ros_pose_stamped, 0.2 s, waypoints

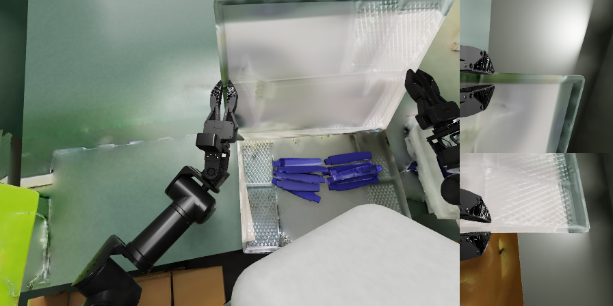R 526 -522 271, 99 10 7, 10 -99 -11, 12. L 586 3 274, 94 -28 21, -31 -94 15, 13. Camera 162 71 859, 35 -7 -93, -19 -98 0
right_pose: {position: {x: 0.5256, y: -0.5218, z: 0.2711}, orientation: {x: -0.682, y: 0.005, z: -0.728, w: 0.077}}
right_gripper: {position: 0.0120}
left_pose: {position: {x: 0.5860, y: 0.0027, z: 0.2744}, orientation: {x: 0.625, y: -0.040, z: 0.760, w: 0.172}}
left_gripper: {position: 0.0129}

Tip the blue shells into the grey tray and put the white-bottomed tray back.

right_pose: {position: {x: 0.5253, y: -0.4545, z: 0.2694}, orientation: {x: -0.719, y: -0.012, z: -0.687, w: 0.105}}
right_gripper: {position: 0.0000}
left_pose: {position: {x: 0.5686, y: 0.0282, z: 0.2744}, orientation: {x: 0.668, y: -0.047, z: 0.720, w: 0.183}}
left_gripper: {position: 0.0000}
